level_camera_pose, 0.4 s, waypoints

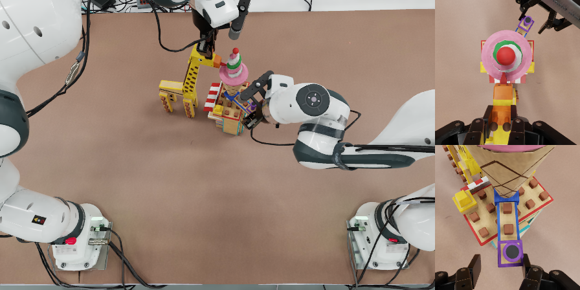R 107 827 418, -25 90 35, 74 -6 67, 57. L -31 639 525, 0 100 0, -27 0 -96, 26. Camera 1038, -1 94 35, 100 1 0
R527707354475590535574494567057 L492660381500600500473500404026

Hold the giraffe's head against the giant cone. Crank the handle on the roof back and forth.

R517708351489591541592493539056 L492660381500600500473500404000
